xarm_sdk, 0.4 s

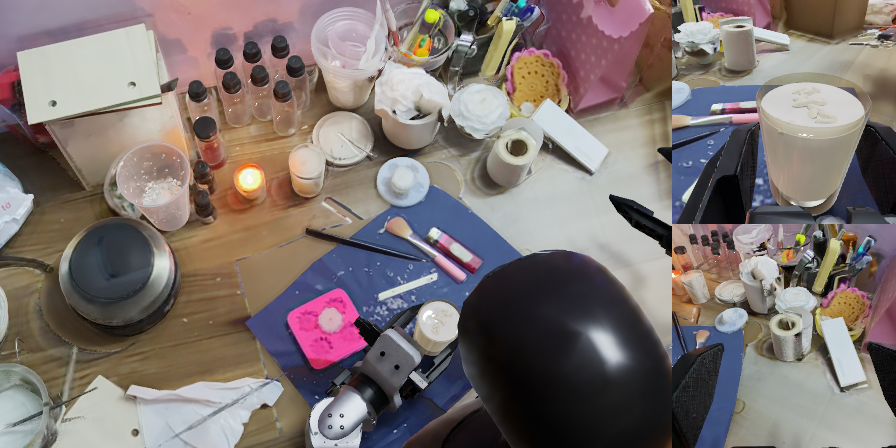R 230 -274 178, 88 38 -29, 39 -92 -5, 82. L 182 -25 66, 42 -89 -16, -90 -43 0, 49. Camera -43 183 987, 38 -14 -91, -35 -94 0
right.set_servo_cartesian([230.1, -273.9, 178.3, -169.8, -73.0, 12.9])
right.set_gripper_position(850)
left.set_servo_cartesian([181.9, -24.9, 66.3, -178.7, -80.7, -65.9])
left.set_gripper_position(510)

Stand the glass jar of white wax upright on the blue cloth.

right.set_servo_cartesian([230.1, -273.8, 178.5, -169.7, -73.0, 12.9])
left.set_servo_cartesian([178.3, -24.7, 61.5, -181.8, -81.9, -62.8])
left.set_gripper_position(73)
